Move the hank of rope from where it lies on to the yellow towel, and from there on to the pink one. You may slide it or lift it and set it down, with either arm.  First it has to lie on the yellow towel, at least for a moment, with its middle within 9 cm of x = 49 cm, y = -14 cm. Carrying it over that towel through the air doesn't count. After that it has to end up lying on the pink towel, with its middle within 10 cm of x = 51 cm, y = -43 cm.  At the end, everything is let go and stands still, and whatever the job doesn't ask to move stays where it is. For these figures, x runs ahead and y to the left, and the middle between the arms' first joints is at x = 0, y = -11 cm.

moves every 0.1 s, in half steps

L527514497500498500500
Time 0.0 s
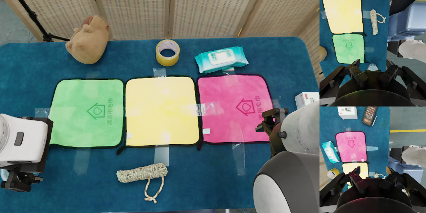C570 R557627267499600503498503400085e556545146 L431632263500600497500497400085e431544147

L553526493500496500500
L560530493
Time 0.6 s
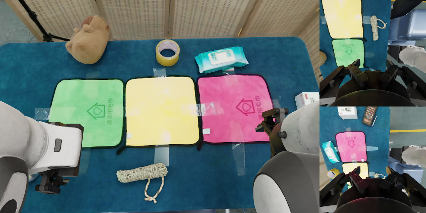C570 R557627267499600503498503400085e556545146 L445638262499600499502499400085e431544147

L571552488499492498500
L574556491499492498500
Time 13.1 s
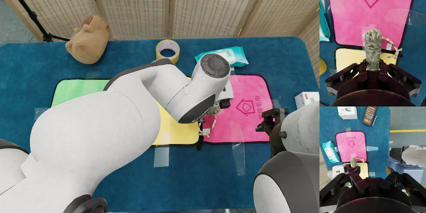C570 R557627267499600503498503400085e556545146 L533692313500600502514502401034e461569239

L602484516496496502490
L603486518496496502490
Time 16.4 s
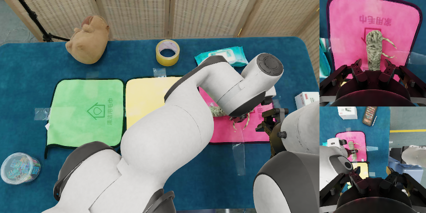C570 R557627267499600503498503400085e556545146 L567699318500600502515502401076e481597243

L481358497496498502507
L470362495496498502507
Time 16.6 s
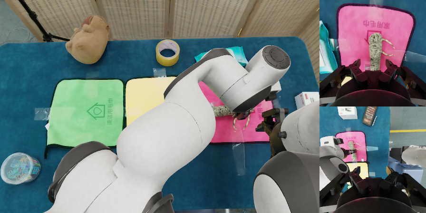C570 R557627267499600503498503400085e556545146 L567691320500600503515503401082e480594242

L458378493494498500500
L458416487492500501500
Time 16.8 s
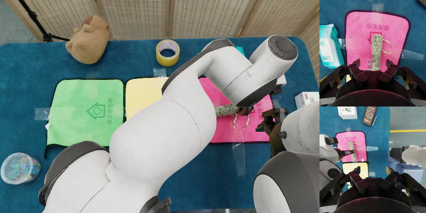C570 R557627267499600503498503400085e556545146 L566683321500600503516503401085e479590241

L465448482492500501500
L474468478492502501500
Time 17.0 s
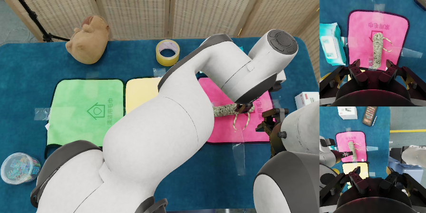C570 R557627267499600503498503400085e556545146 L564681322500600503517503401085e478588241

L481476475492502501500
L486476476493502499500
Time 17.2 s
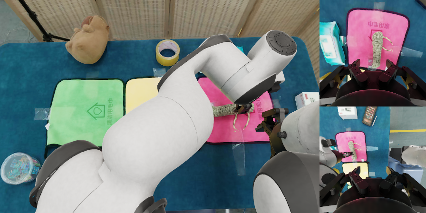C570 R557627267499600503498503400085e556545146 L563681321499600503517503401085e478587241

L487472479493502499500
L488468481493502499500
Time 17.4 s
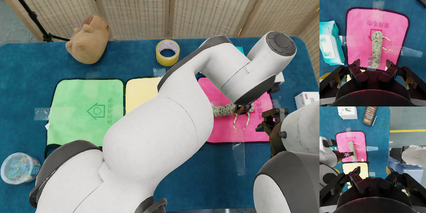C570 R557627267499600503498503400085e556545146 L563682321499600502516502401085e478587241

L489468483495502498500
L489466483495502498500
L489466483495502498500
L489466483495502498500
L489468483495502498500
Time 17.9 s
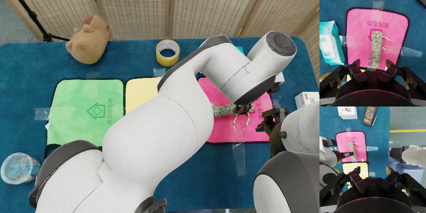C570 R557627267499600503498503400085e556545146 L563682320499600502516502401085e478587241

L489468483495502498500
L489470485
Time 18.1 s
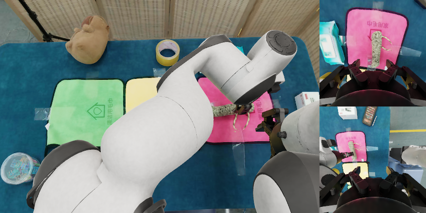C570 R557627267499600503498503400085e556545146 L563680320499600502516502401085e478586241

L490476487
L492480486
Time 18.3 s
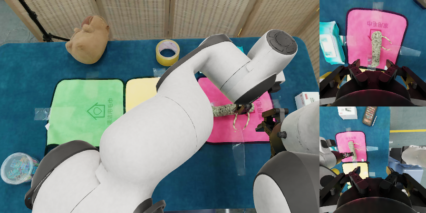C570 R557627267499600503498503400085e556545146 L563680320499600502516502401085e477586241

L493482488
L493482488
L493480488
L493480488
L493480488
L493480488
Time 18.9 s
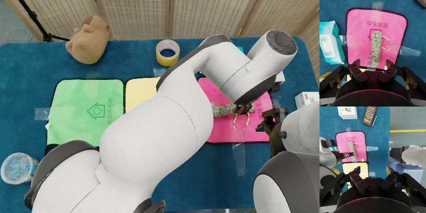C570 R557627267499600503498503400085e556545146 L563680320499600502516502401085e477586241

L493480488
L492482490
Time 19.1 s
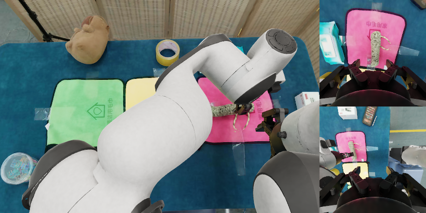C570 R557627267499600503498503400085e556545146 L562679319500600501516501401085e477585241

L492486492
L495494493
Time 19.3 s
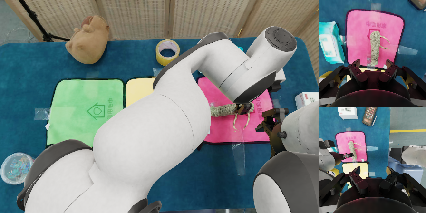C570 R557627267499600503498503400085e556545146 L562677319500600500516500401085e476583240

L498500496
L501504497
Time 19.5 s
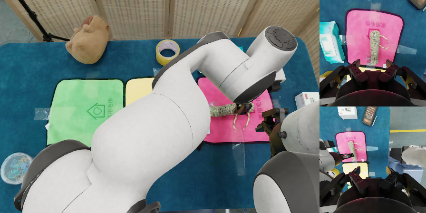C570 R557627267499600503498503400085e556545146 L561677318500600500516500401085e476583240

L502506499
L503504501
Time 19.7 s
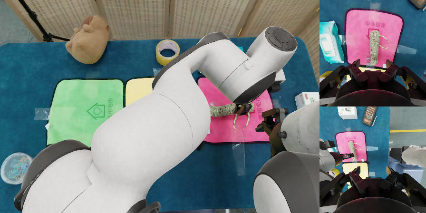C570 R557627267499600503498503400085e556545146 L561677318500600500515500401085e476583240

L503504501
L503502503
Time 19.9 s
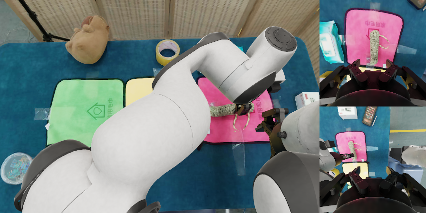C570 R557627267499600503498503400085e556545146 L561677318500600500515500401085e476583240

L503502503
L502502504
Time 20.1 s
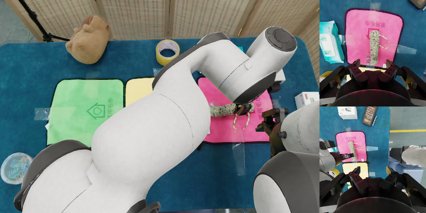C570 R557627267499600503498503400085e556545146 L561677318500600500515500401085e476583240

L503502503
L503502503
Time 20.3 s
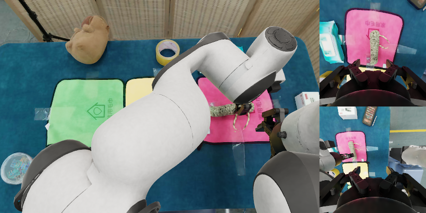C570 R557627267499600503498503400085e556545146 L561677318500600500515500401085e476583240

L503504503
L503504503
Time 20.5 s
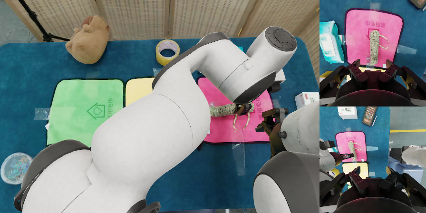C570 R557627267499600503498503400085e556545146 L561677318500600500515500401085e476583240

L503504503
L503504503
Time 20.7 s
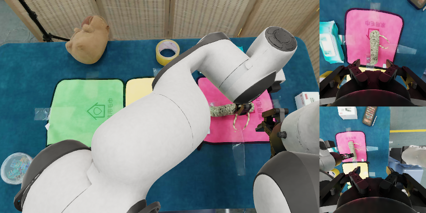C570 R557627267499600503498503400085e556545146 L561677318500600500515500401085e476583240

L503504503
L503504503
L503504503
done
